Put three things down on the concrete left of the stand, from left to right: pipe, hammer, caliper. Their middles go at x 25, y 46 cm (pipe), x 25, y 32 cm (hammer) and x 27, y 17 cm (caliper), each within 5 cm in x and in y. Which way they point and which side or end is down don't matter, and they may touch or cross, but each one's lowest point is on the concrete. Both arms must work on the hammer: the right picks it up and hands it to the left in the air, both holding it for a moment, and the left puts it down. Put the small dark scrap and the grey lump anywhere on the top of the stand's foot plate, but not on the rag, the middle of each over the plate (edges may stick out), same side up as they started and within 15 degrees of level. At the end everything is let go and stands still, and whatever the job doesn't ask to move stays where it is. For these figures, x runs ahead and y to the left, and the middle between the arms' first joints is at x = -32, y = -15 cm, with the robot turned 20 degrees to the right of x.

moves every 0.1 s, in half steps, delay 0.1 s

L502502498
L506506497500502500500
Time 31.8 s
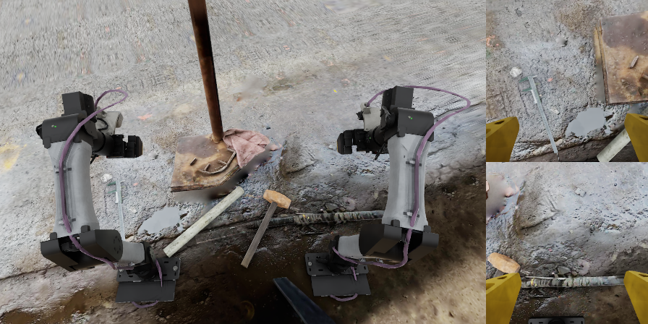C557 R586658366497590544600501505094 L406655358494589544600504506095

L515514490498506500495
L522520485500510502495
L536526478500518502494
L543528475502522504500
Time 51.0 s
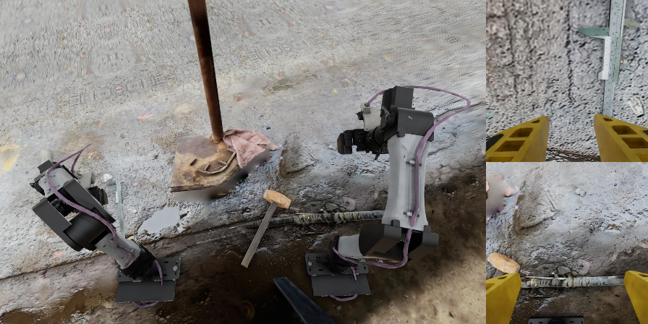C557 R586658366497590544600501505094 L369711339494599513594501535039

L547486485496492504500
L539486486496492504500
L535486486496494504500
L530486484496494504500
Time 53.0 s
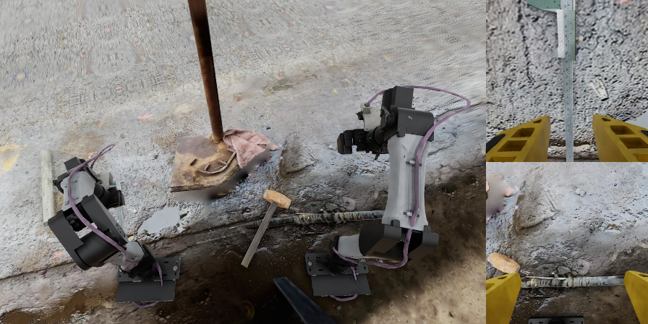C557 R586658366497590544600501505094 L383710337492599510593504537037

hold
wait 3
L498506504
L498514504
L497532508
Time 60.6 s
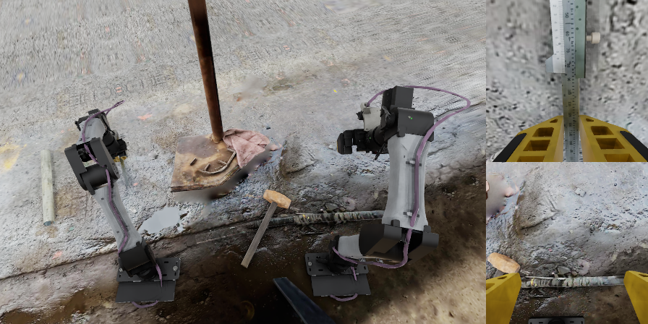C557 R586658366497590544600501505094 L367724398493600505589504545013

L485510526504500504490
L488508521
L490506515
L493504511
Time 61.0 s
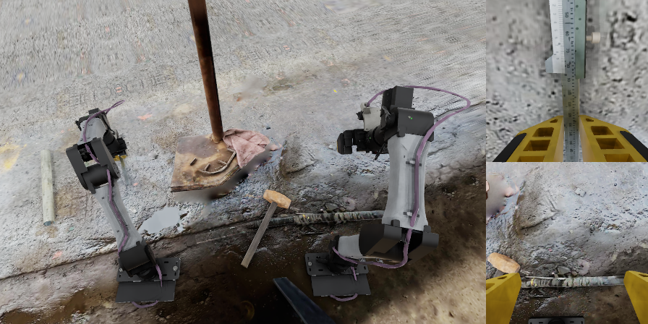C557 R586658366497590544600501505094 L366725400492599506589504545013

L493504511
L493504511
L493504511
L493502511
L495502507
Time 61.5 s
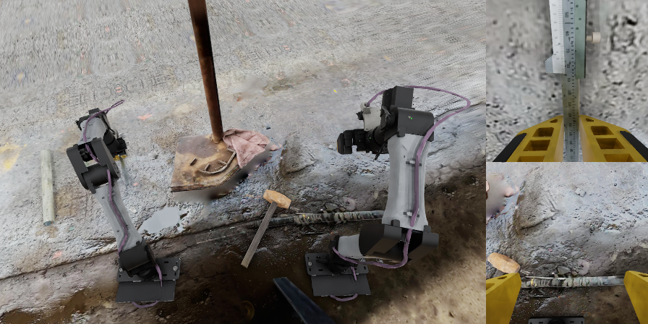C557 R586658366497590544600501505094 L366726401492599506589504545013

L495502507
L496502504
L496502504
L496502504
L496502504
L496502504
L496502504
L496502504
L496502504
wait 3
L498496502
L498490502
L498490502502500502519
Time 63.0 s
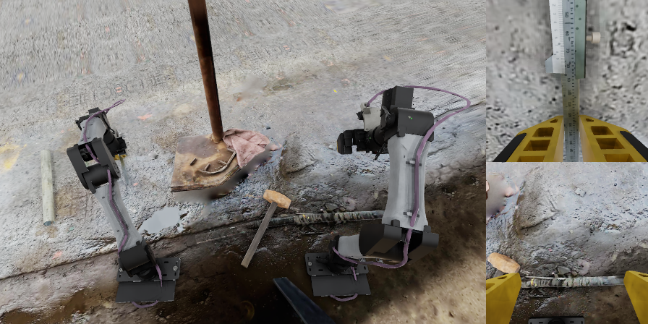C557 R586658366497590544600501505094 L365726401492599507589504545013

L498490500502500500519
L500490498500500500516
L507492487
L510492483494500497500
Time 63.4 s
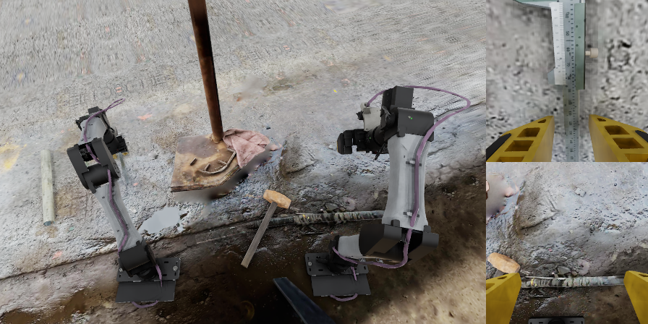C557 R586658366497590544600501505094 L364725403490599510589504546030

L510490483494500497500
L510488481494500497500
L512486479494500497500
L513476472494500497500
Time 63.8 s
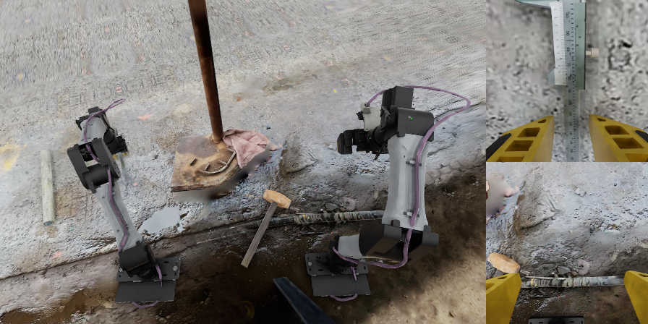C557 R586658366497590544600501505094 L364726403490599510589505546030

L516464466494500497500
L517450452494500497513
L513436440494502497513
L504426431494502497518
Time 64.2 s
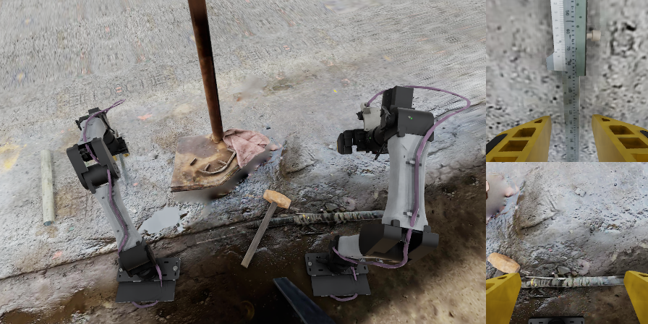C557 R586658366497590544600501505094 L366725400492599506589505545039

L494422428496504496511
L478434416493504495517
L474450414489504493511
L481462426489506493506
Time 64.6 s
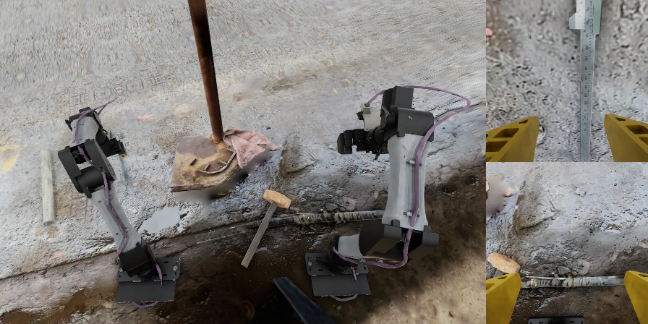C557 R586658366497590544600501505094 L364717391493600504589505545061

L491468437491506493500
L500468446493508495500
L500464452495508494500
L497464456498506496500
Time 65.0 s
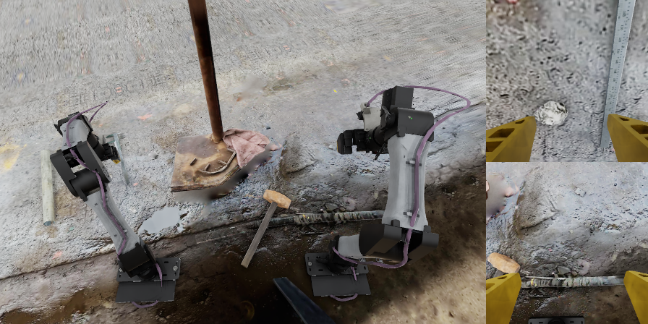C557 R586658366497590544600501505094 L360716384495600498590505544064

L498466464
L500468468498504498500
L503468470
L502468468498504498500
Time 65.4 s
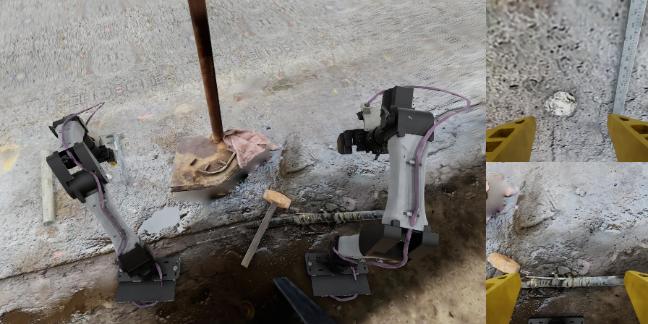C557 R586658366497590544600501505094 L359715381496600497591505542064

L498466466
L498466464498502498500
L501468470
L505470475
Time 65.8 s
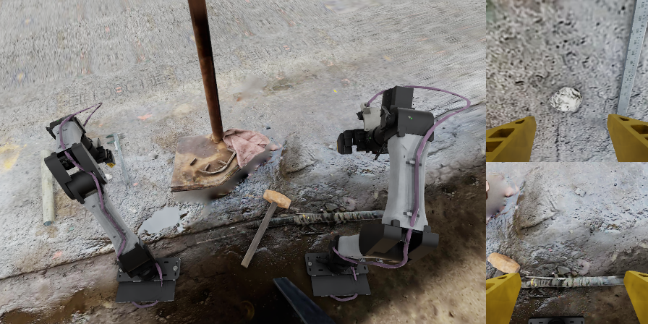C557 R586658366497590544600501505094 L357714379497600496591505541064

L506472481
L506472483
L506472483
L506472483
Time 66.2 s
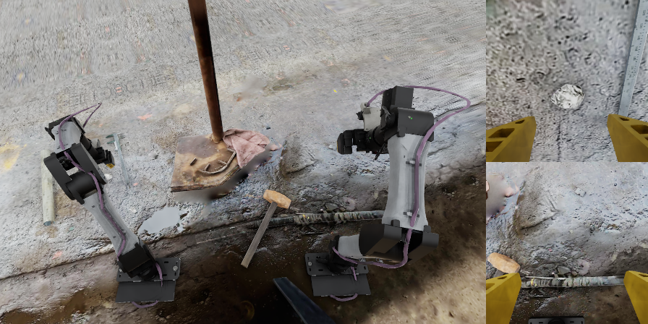C557 R586658366497590544600501505094 L357714378497600496591505541064

L504474485
L503484490
L501496494
L502506496
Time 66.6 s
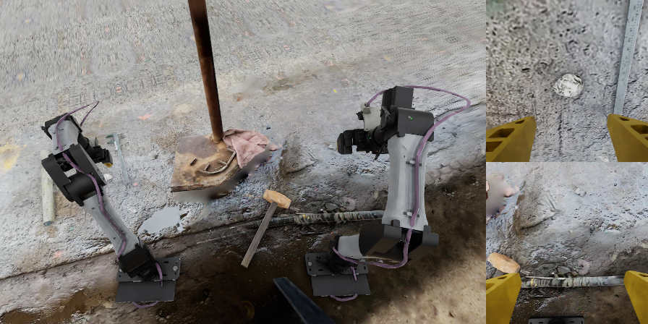C557 R586658366497590544600501505094 L358710377496600497591505541064

L502506500
L500506500
L500506502
L500504502
L500504502
L500504502
L500504502
L500504500
L500504500
L500504500
L500504500
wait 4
L500510500500494498500
L500518502500490498500
L500538502500484498500
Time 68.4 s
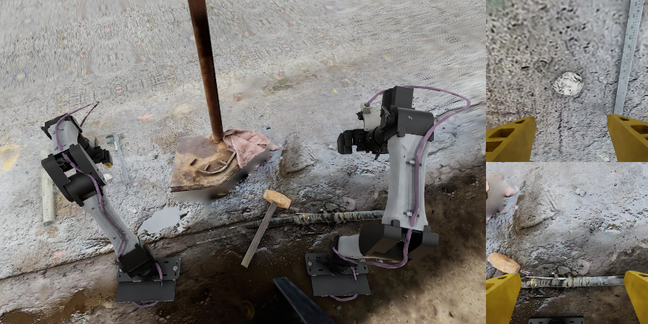C557 R586658366497590544600501505094 L358710376497600496591505541064

L500556504498476498500
L499564506500478498500
L497560510502480500500
L495550511502484502500
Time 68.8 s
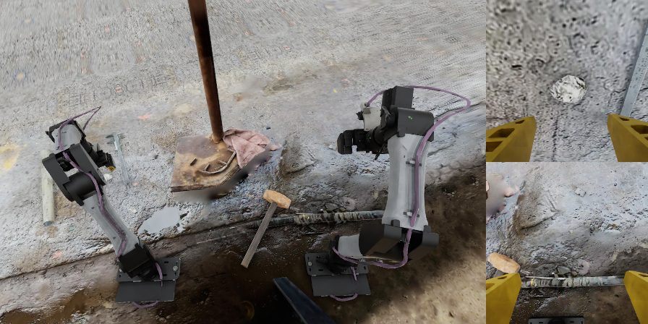C557 R586658366497590544600501505094 L359717375499600493588504548064

L495538513504486502500
L495528513504490502500
L497526510504492502500
L499526508
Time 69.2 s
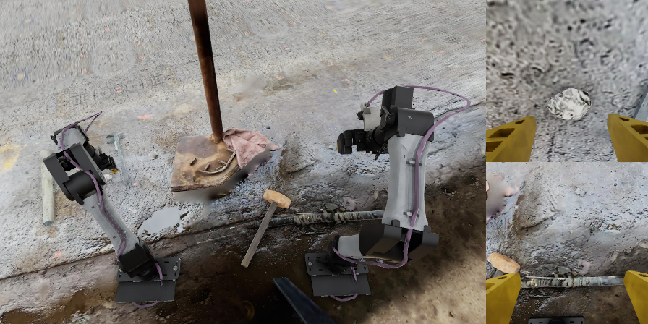C557 R586658366497590544600501505094 L358722376498600494585505552064

L499528506
L499528506
L499528506
L500522504
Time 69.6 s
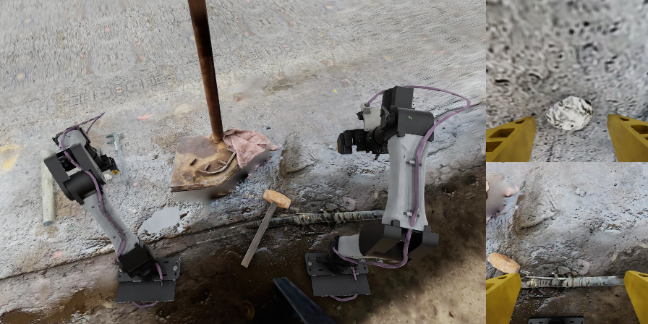C557 R586658366497590544600501505094 L358725376498600494585505553064

L500516504
L500512504
L500512504
L500512504
L500512504
L500512504
L500512504
L500512504500498500460
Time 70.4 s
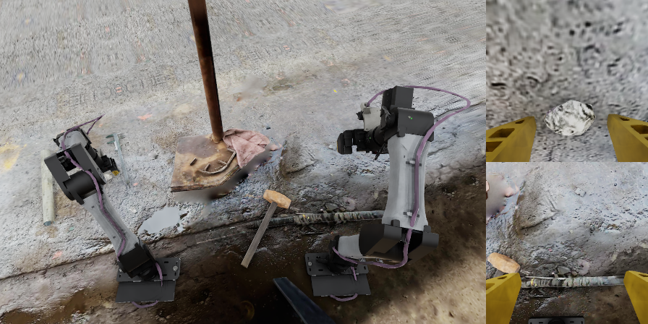C557 R586658366497590544600501505094 L358725376498600494585505553064

L500512504500498500460
L502512504500498498460
L500512504500498500460
L500512502500498500460
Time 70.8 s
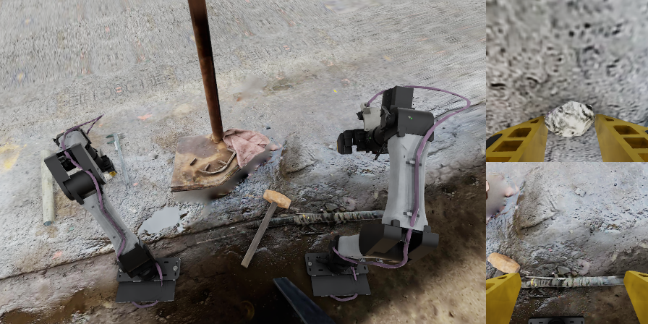C557 R586658366497590544600501505094 L358725376498600495584504554042

L500512502500500500460
L500512502
L500512502
L500512502
L500512502
L500512502
L500512502
L500512502
L500512502
L500504502
L500498502
L502482502
L504466504
L515448506500504500490
L525430511502508500490
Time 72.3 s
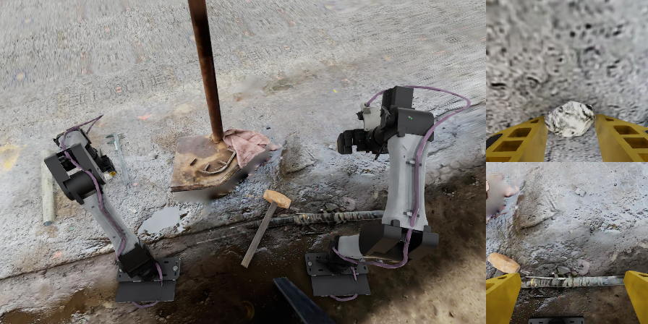C557 R586658366497590544600501505094 L358725376498600495584504554042

L542422513504512502490
L560418517506516501490
L577416523510520501490
L585412522512522503490
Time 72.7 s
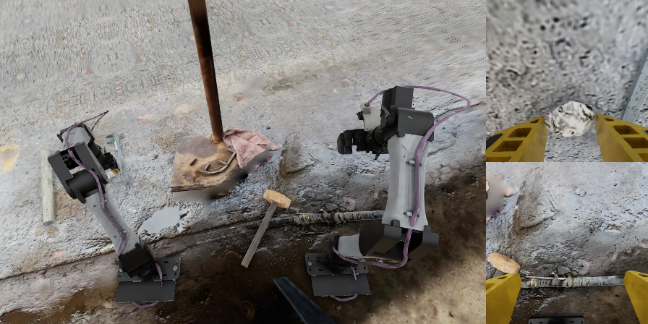C557 R586658366497590544600501505094 L363722378499600493587504550042

L591418520512524501490
L593426518512524501490
L591432518512524501490
L590432516512524501490
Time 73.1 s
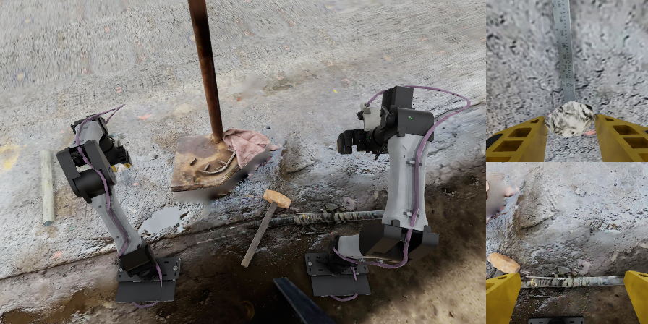C557 R586658366497590544600501505094 L377716382499600496592503539042

L589430518512522501490
L589430518512522499490
L588430516512522499490
L590430516512522499490
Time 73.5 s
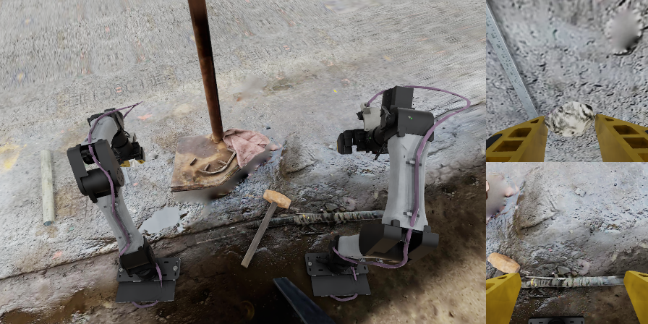C557 R586658366497590544600501505094 L390713386499600499596501527042

L590428516514522498490
L590426516514522498490
L589422518516522498490
L587420520516522498490
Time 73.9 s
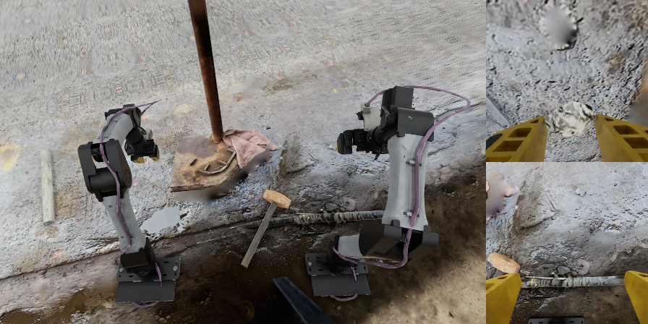C557 R586658366497590544600501505094 L405711388500600499599500514042

L587416524518522500490
L588416526518522498490
L587418522518522498490
L587424520516522498490
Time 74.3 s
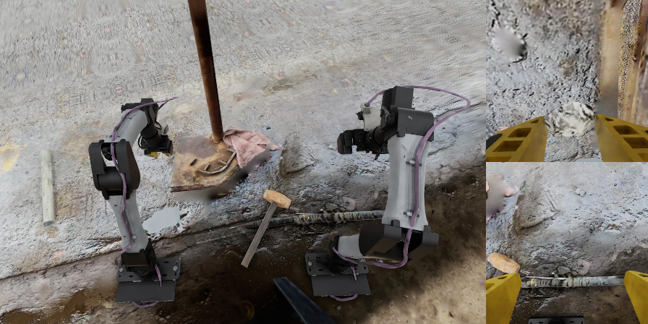C557 R586658366497590544600501505094 L418706393501600503600499502042

L587430518514520496490
L586436516512520497490
L557450510508514497490
L551468506504512498490
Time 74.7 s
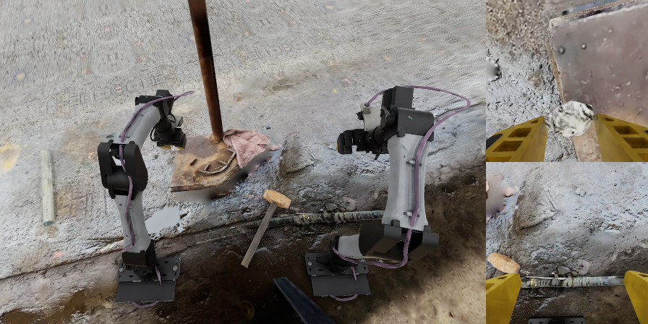C557 R586658366497590544600501505094 L432700397502600509599499490042

L547476505502512498490
L537476506504510498490
L535482506506510497490
L533486504506508497490
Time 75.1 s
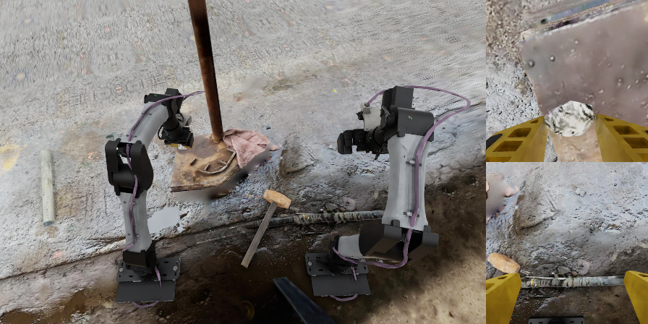C557 R586658366497590544600501505094 L437700398503600508599498485042

L525486505508506497490
L519494506506506497490
L515498504506504499490
L512502503
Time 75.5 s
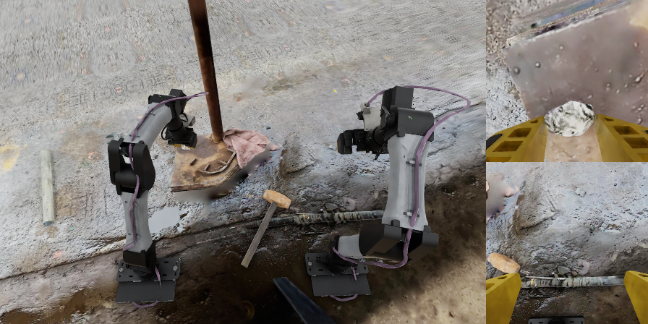C557 R586658366497590544600501505094 L440701399504599509599498483042

L512502501
L510502503
L508500503
L506500503
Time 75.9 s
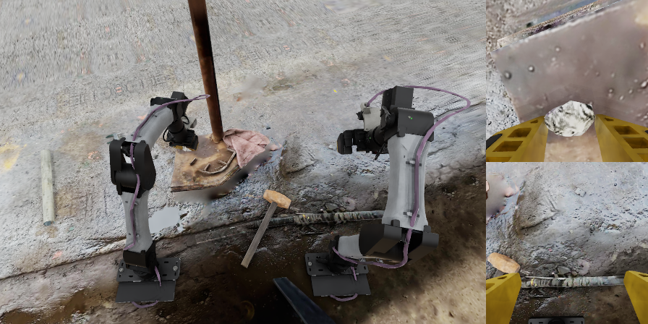C557 R586658366497590544600501505094 L440704398504600509598498483042

L506498503
L506498503
L506498503
L506498503
L506498503
L508498503
L506498503
L506498503
L506490503
L506482503
L506482503504502500519
L506482503504502500519
L506482503504502500518
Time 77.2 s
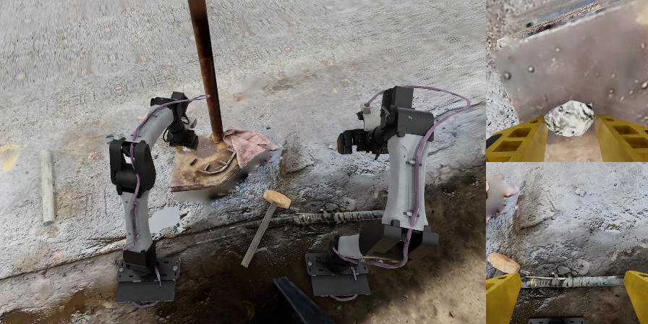C557 R586658366497590544600501505094 L440705398504600509598498483050

L506480503
L506480503
L506480503
R492506497498502500495 L506474503
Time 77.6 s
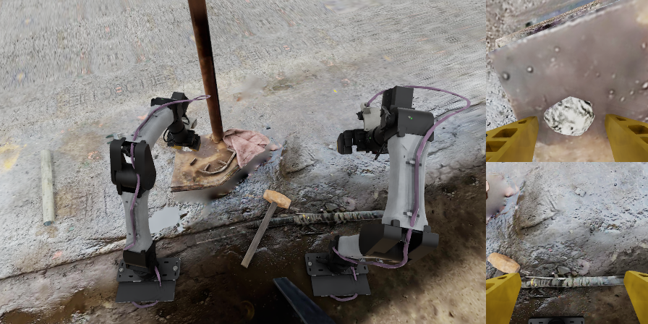C557 R586658366497590544600501505094 L441705399504600509598498482059

R483514494498504500495 L504472502
R470526487494508501494 L500470498
R460534482494512501500 L497472494
R451540479494516501494 L497468492
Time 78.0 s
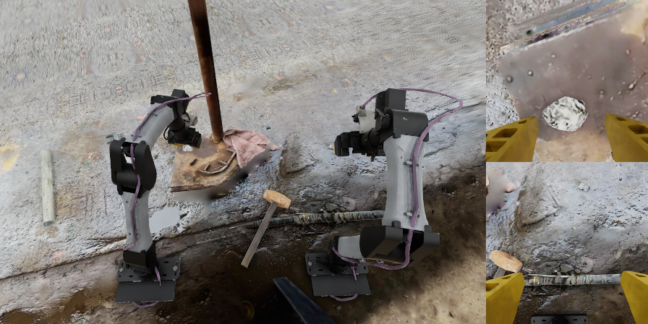C557 R583661365497591541600501505088 L442702400504599511598498482059

R449544478494522501500 L499464492502500498500
R447548476494526501494 L499462492
R447548478494528501500 L501460490502498496500
R447548480494530501494 L505452491505494493500
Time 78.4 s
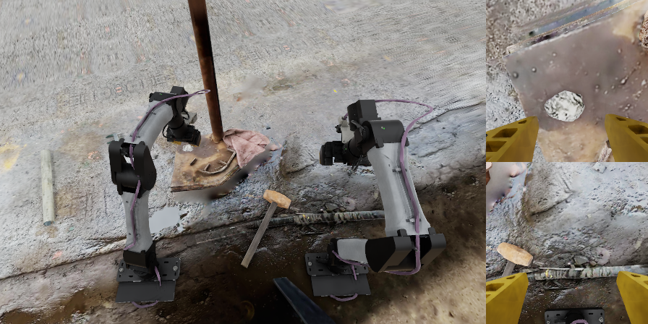C557 R572669360497594535600502501080 L442698400504599512598498482059

R450548482494532501500 L509450493507492493500
R449550480494532503495 L513444490509492491506
R449552480494532501500 L517434492515490488506
R447552480494532501494 L521430494518488484505
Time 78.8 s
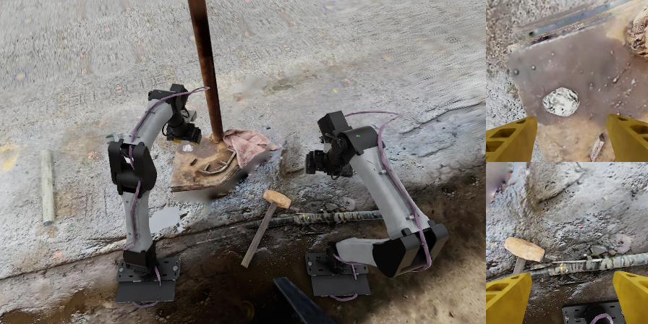C557 R561677355499596529600503492074 L443696399506599512599496485063

R446552482494530501500 L523430493520488484500
R444556482492530501494 L527438493522486481500
R446560482492530499500 L529450493520486480500
R444558482492530499494 L532454494520484478500
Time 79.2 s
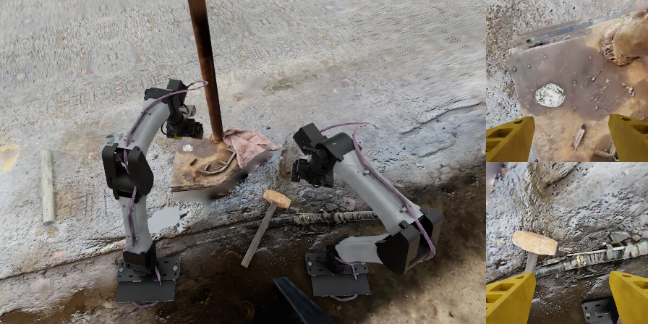C557 R551685351500597523599504483067 L446688398511597520599491490066

R443558480492530499500 L532452498523484475500
R443558480492530499494 L532452498523484475500
R443560478492530499500 L530450499523486475500
R445558478492528499495 L530450503524486477500
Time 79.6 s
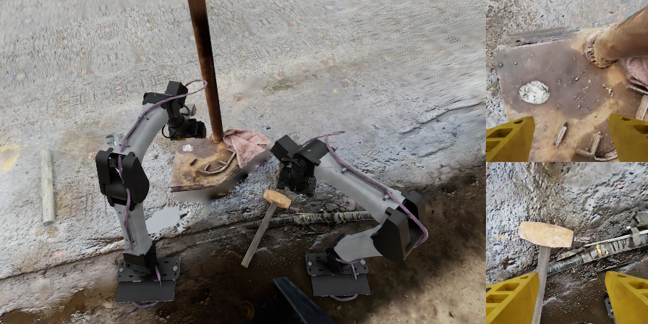C557 R540694347502598517596503474059 L450686396518595527598483497066

R449554480492526501500 L527454503522488479500
R462544482492522501500 L520460502518490482500
R468538484492518501500 L516464502516492484505
R474532483494516499500 L512466501517494486500
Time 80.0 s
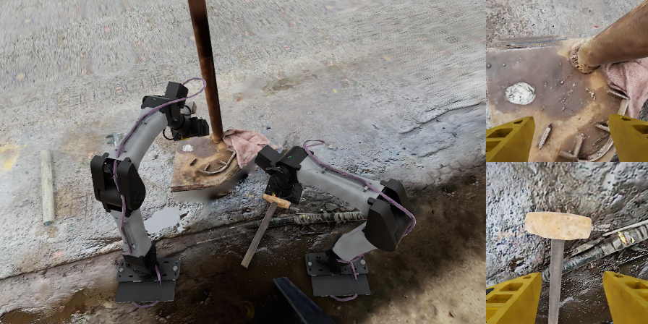C557 R532701345502599514593503464056 L453683396523591534597475501067

R478530482494512499500 L512468499515496488500
R484528482494510497500 L510468497513498490500
R492524485494508497500 L508468499513498492500
R496522486493508495500 L508472497513498492500
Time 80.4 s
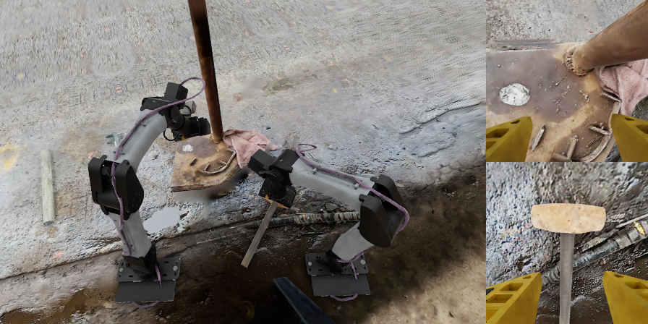C557 R527704343501599512591504460056 L455682396525589537596472503070

R496522486493506495500 L507472495511498491500
R496522484493506495500 L507470495513498490500
R494522485493504495500 L508468497513498490500
R496520484493504495500 L508470497513498490500
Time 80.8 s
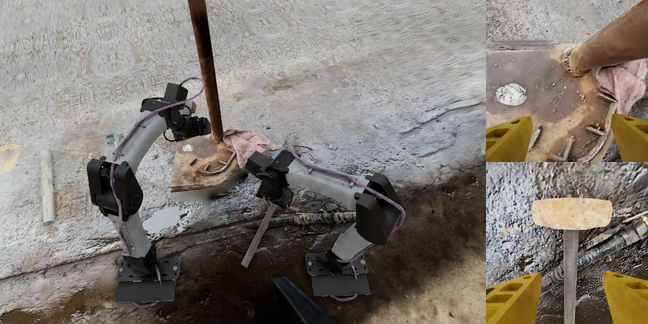C557 R525706343501599511590504457056 L455681395526588538595470504070

R500518486495504493500 L508470497511500493500
R505514487495502493500 L506474497511500495500
R507512489495502493500 L504476498509500495500
R509510491495502494500 L502476498509500495500
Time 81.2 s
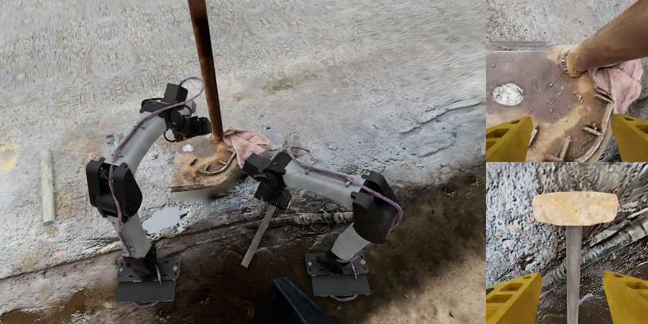C557 R524707342501599510590504456056 L456681395528588539595468504070

R509510491497500494500 L502476498509500495500
R509510491497500494500 L500478498510500497500
R509510493497500494500 L500484500506500497500
R507506495497500494500 L500494502
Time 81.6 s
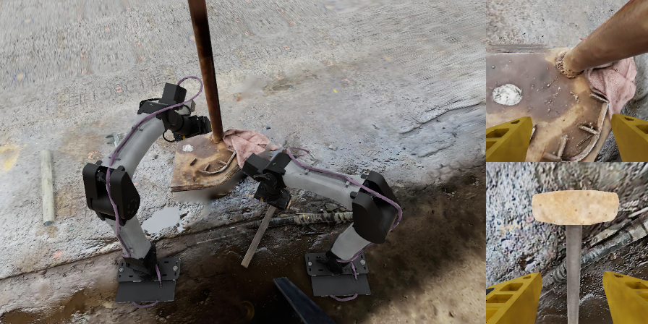C557 R524708342501600510590504456056 L456678395529586543594466503070

R506504495 L500504502
R506502497 L498506502
R506500497 L500506502
R506500497 L500506502
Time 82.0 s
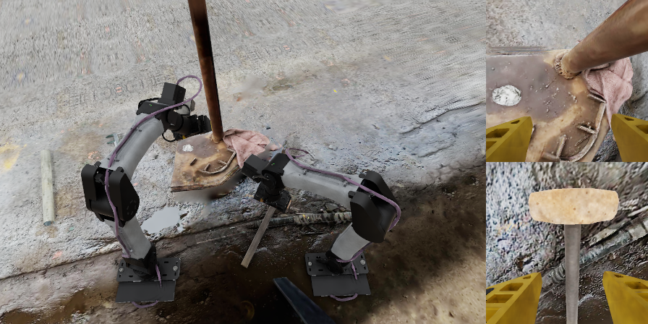C557 R524709341502600509590502456056 L456677395530585544594466503070

R506500499 L500504502
R504500500 L498504502
L500504502
L500504502
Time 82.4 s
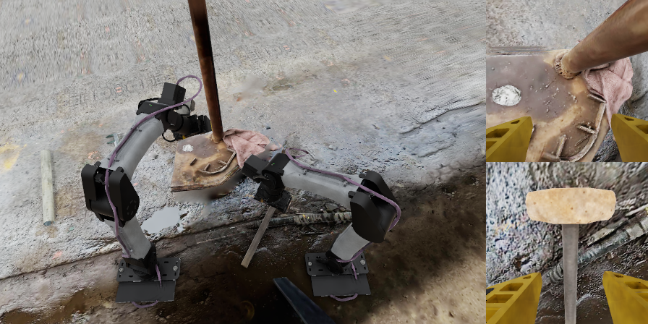C557 R524709341503600508590501456056 L456677395530585544594466503070

L500504502
L500504502
L500504502
hold
hold
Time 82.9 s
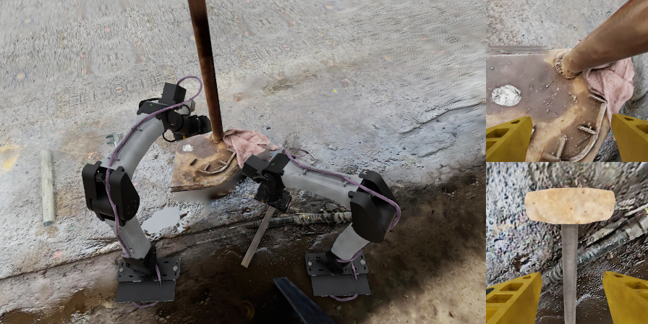C557 R525709341503600508590501456056 L456678395529585543594466503070

hold
hold
hold
hold
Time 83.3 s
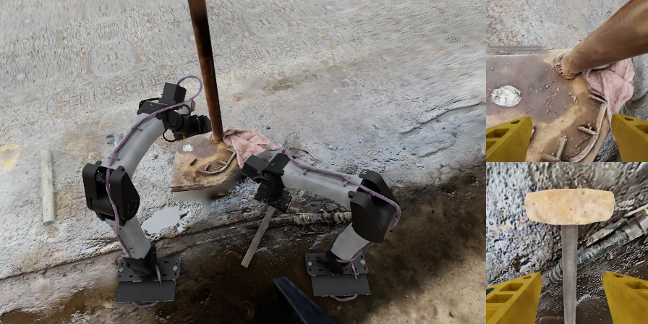C557 R525709341503600509590501456056 L456678395530585543594466503070

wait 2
R500510500
R500522502
R498544504
R493558507
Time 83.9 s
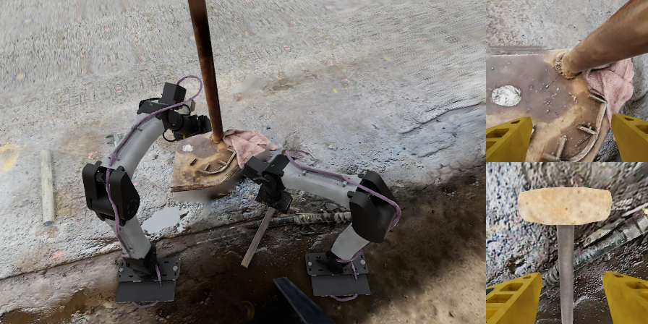C557 R526711340505600508590499456056 L456678395529585543594466503070

R489548511
R485542514505502506500
R482534518507502509500
R486536516505502507500
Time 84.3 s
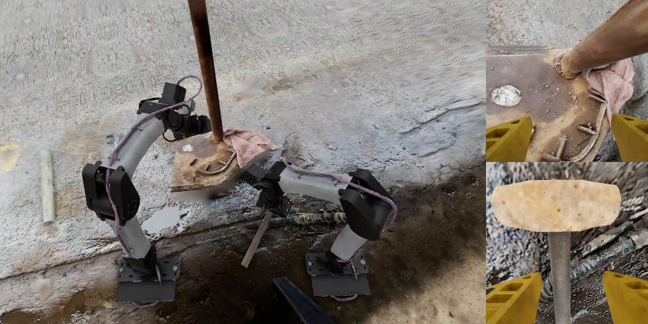C557 R527719340506600507590498456056 L456678395529585543594466503070

R487534514505502506500
R487524514505502506500
R487520514505502506500
R489516513503502506500
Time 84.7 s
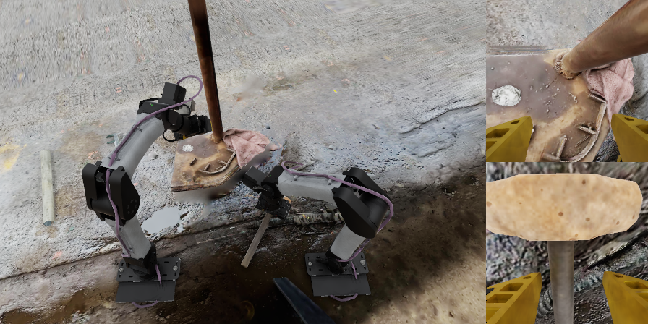C557 R526724340506600507590498456056 L456678395529585543594466503070

R491518511503502506500
R491520509
R491520509
R491514509
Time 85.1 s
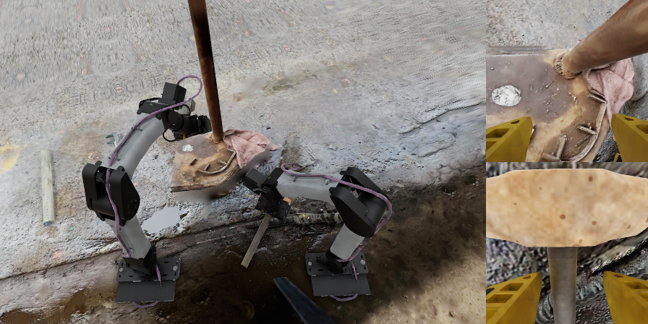C557 R526726340505600508590499456056 L456678395529585543594466503070

R491508509
R491504509
R493502509
R493502507
